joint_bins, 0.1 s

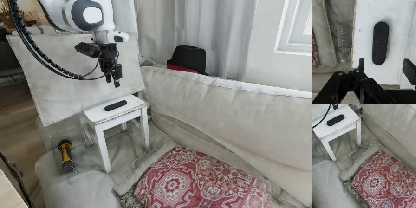R joints 20 34 -6 -115 13 150 14, 593 155 415, 2 7 -100, 18 98 7, 63. Camera 149 -442 668, 69 57 -46, 60 -79 -8

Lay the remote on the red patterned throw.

128 129 128 128 127 130 129 184
